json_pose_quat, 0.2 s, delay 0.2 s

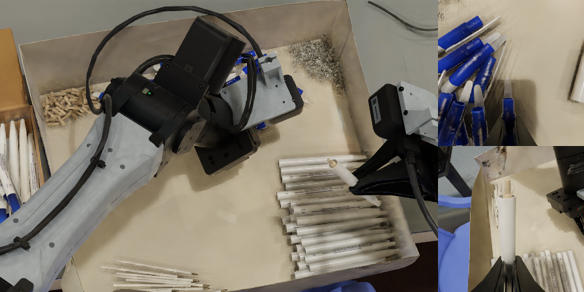R 261 -198 174, 0 85 -53, 96 -15 -25, 8. L 387 -115 9, 9 -49 -87, -98 -19 1, 9. Camera 122 -28 856, 29 -6 -96, -20 -98 0
{"right": {"position": [0.261, -0.198, 0.174], "rotation": [0.392, -0.701, -0.521, -0.288], "gripper": 0.008}, "left": {"position": [0.387, -0.115, 0.009], "rotation": [0.166, 0.745, -0.616, 0.195], "gripper": 0.009}}

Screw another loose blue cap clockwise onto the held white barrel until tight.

{"right": {"gripper": 0.000}, "left": {"position": [0.381, -0.100, 0.040], "rotation": [0.161, 0.744, -0.620, 0.190], "gripper": 0.000}}
